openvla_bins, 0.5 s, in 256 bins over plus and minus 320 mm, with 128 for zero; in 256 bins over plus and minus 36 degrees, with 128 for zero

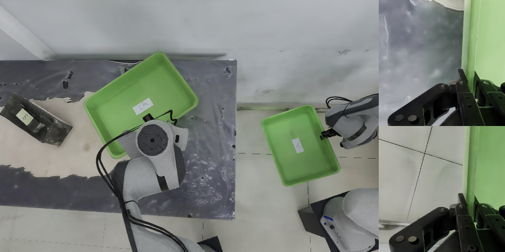R 659 54 1360, -18 34 92, -95 19 -26, 10. L -106 16 955, -7 -5 100, -56 -82 -8, 10. Camera 999, -12 -25 -96

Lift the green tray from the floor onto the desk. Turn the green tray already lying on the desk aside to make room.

122 117 109 126 127 129 1 140 122 128 124 115 85 0
